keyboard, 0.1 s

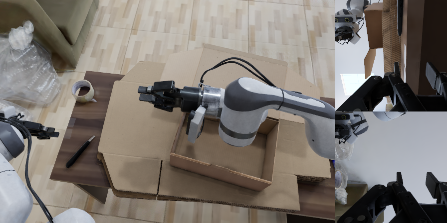R -72 650 399, -99 0 14, 0 -100 0, 40. L -454 971 415, 99 -1 -10, 1 100 3, 43. Camera 966, 0 89 46, 100 0 0

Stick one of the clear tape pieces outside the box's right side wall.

L> d3 s1 x1
